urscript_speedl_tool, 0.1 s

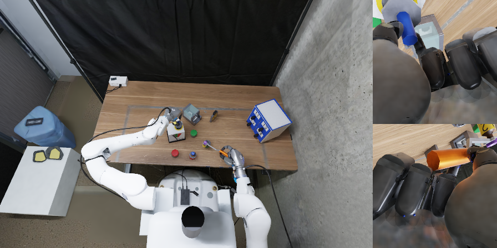R 238 1178 433, -61 65 46, -55 9 -83, 16, tips -53 -152 225, -52 -176 224, -27 -140 130, -8 -146 122, 9 -152 116. L -40 1127 619, 0 100 1, 11 -1 99, 15, tips -56 159 216, -57 184 216, -28 152 127, -8 157 118, 9 162 111. Camera 1314, 1 88 47, 100 -1 0

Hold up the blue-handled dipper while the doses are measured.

speedl(in_tool([0.067, 0.024, 0.006, 0.08, 0.03, 0.05]), a=5) # right
rq_move(255) # right
set_thumb([0.000, 0.000, 0.000]) # right
set_index([0.000, 0.000, 0.000]) # right
set_middle([0.000, 0.000, 0.000]) # right
set_ring([0.000, 0.000, 0.000]) # right
set_little([0.000, 0.000, 0.000]) # right
speedl(in_tool([0.002, 0.006, 0.019, 0.00, 0.00, 0.00]), a=5) # left
rq_move(255) # left
set_thumb([0.000, 0.000, 0.000]) # left
set_index([0.000, 0.000, 0.000]) # left
set_middle([0.000, 0.000, 0.000]) # left
set_ring([0.000, 0.000, 0.000]) # left
set_little([0.000, 0.000, 0.000]) # left
